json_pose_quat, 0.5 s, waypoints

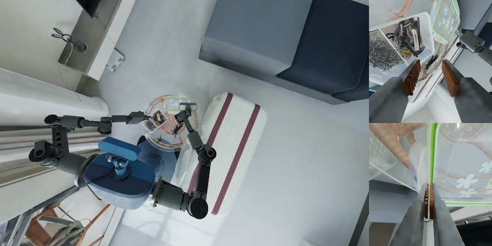R 566 -176 43, 36 10 -93, -29 96 -1, 1. L 341 77 170, 29 -64 -71, 52 -52 68, 29. Camera 359 -211 1168, 3 1 -100, 32 -95 0
{"right": {"position": [0.566, -0.176, 0.043], "rotation": [0.189, -0.143, 0.971, 0.024], "gripper": 0.001}, "left": {"position": [0.341, 0.077, 0.170], "rotation": [0.379, 0.871, 0.311, 0.032], "gripper": 0.029}}

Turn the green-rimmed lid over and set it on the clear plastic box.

{"right": {"position": [0.563, -0.163, 0.082], "rotation": [0.187, -0.190, 0.963, 0.034], "gripper": 0.000}, "left": {"position": [0.365, 0.072, 0.185], "rotation": [0.490, 0.831, 0.261, 0.038], "gripper": 0.030}}
